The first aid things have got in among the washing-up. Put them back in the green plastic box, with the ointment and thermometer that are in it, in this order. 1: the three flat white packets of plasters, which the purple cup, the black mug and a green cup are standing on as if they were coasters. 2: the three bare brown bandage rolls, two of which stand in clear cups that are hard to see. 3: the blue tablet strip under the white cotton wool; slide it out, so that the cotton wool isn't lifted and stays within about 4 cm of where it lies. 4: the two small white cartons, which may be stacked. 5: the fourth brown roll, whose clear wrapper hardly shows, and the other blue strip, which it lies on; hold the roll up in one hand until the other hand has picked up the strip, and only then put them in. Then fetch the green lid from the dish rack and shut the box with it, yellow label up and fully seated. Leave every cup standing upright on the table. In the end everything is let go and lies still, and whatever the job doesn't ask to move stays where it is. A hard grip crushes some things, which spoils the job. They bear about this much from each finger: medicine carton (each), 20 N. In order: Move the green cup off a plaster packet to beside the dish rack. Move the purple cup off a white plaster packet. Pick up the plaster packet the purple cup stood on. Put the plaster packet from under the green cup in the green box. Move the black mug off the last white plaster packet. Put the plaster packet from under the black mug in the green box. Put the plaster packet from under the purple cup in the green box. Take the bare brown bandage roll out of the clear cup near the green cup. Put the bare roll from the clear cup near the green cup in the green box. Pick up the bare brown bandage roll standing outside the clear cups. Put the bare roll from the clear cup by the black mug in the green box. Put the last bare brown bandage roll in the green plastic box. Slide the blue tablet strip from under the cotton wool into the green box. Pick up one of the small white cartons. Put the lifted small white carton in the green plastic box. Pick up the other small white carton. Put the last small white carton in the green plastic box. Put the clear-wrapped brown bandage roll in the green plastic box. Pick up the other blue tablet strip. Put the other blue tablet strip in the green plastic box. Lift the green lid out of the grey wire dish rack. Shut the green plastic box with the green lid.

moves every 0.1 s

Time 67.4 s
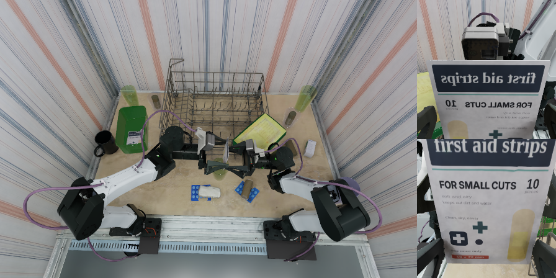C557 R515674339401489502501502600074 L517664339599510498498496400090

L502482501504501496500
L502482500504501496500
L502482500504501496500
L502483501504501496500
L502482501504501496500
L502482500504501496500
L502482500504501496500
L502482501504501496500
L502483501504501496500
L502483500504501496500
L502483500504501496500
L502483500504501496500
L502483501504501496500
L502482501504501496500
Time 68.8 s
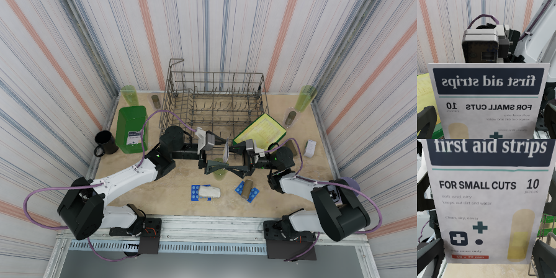C557 R515674339401489502501502600074 L517663339600509498498497400090

L502484500504501496500
L502486500503501497500
L502488500503501497500
L502488500503501497500
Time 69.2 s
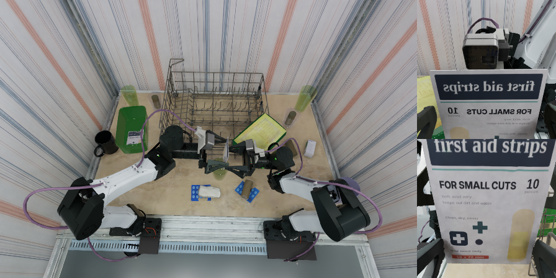C557 R515674339401489502501502600074 L518663339600509498498497400090

L502488500503501497479
L502488500502501497479
L502489500502501497489
L502489499502501497495
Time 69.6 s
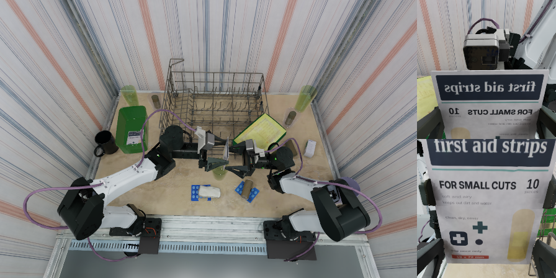C557 R515674339401489501501502600074 L518663339600508498499497400074

L502489499502501497495
L502489500502501497500
R500500501500500500517 L501489500502501497506
R500500500500500500517 L501489500502501497500
R500500500500500500511 L502489499502501498500
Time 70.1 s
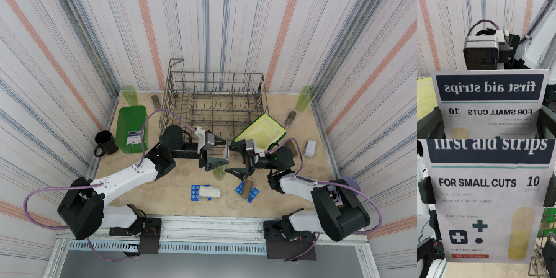C557 R515674339401489501501502600090 L518662339600508498498498400074

L501490499502501498500
L501491500
L501493500
R515501501500500497500 L486494500
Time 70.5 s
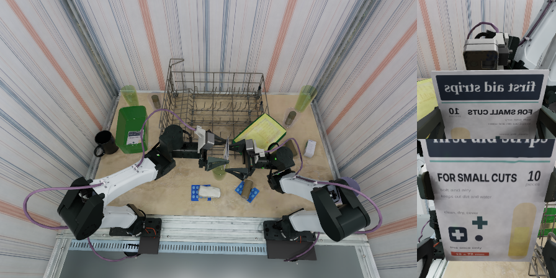C557 R515674339401489501501502600090 L518661339600507498498498400074

R530502501500500493500 L471494500
R528502500500499493500 L473494498
R528504502497500492500 L465500496499497502500
R526509506492500491500 L462509494495496505500
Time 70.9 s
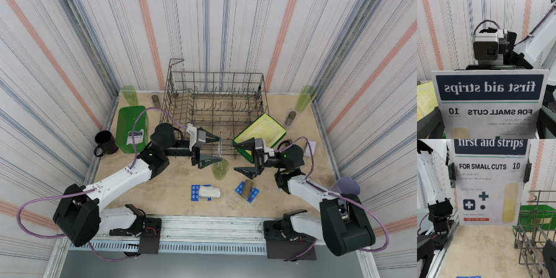C557 R524673340400494505505500600090 L510659340600505499499500400074

R534506513491503491500 L454517496491492508500
R525502509493501493500 L465517498492494508500
R520502510491502495464 L467522496491494509500
R518503515487504497464 L464527496489493510500
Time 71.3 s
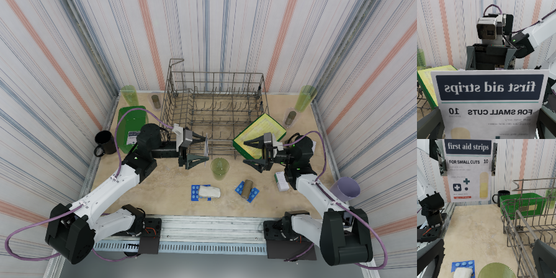C557 R532672345401500512512504599064 L499660342599511508508495400074

R522499522486509498481 L455529498488490511500
R517497517490507499500 L466523494491493509500
R517497518490507499500 L467525492490494509500
R519497522489509499500 L464528492488494510500
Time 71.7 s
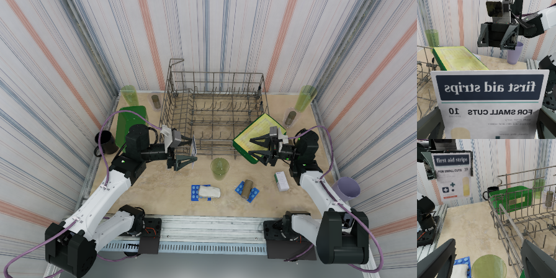C557 R538671351402502521521513597055 L488665343596520517520489403074

R524495529488512499500 L455527495488491510500
R518498523489509499500 L467519492491495508500
R518500523488510500500 L470514488492496507500
R520500526488511500500 L468512487492496507500
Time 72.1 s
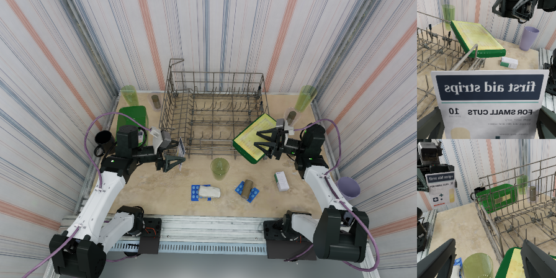C557 R544669358405505531531520593055 L476671345592531526532482407074

R525497532487513499500 L459514490491493508500
R519497525489510499500 L471511488492496505500
R519499524489511499500 L473514486490497505500
R521503525487512500500 L471516486489497505500
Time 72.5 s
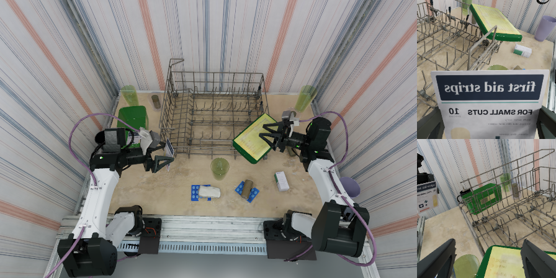C557 R550667365409509541542527587055 L464674346585540533543481412074

R526503530487514500500 L464515490489494506500
R528503534486516500500 L462516491488492507500
R528503534485517500500 L464517490487492508500
R526504530485515500500 L469515490488493508500
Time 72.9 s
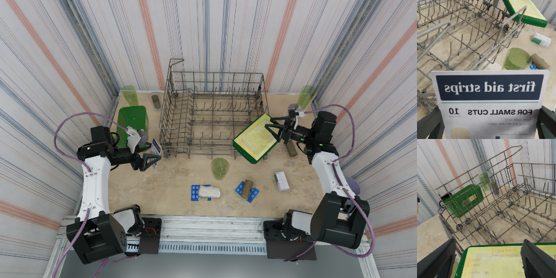C557 R557667375417514554555534576055 L451679350577550539555477420074

R528507532484517500500 L469515493488492509500
R530511533483518500500 L467517496486490509500
R525511528485516500500 L473514496487491508500
R526514528485515496500 L472515500486489508500
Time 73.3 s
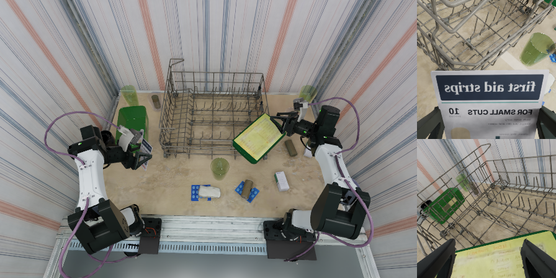C557 R564669383426523564566542562055 L440684352567561542566477428074

R527516529484514493500 L470516504485487508500
R524514525486512493500 L474514503486488506500
R526521523485512490500 L471514510485486507500
R526526522484512489500 L469514515484485508500
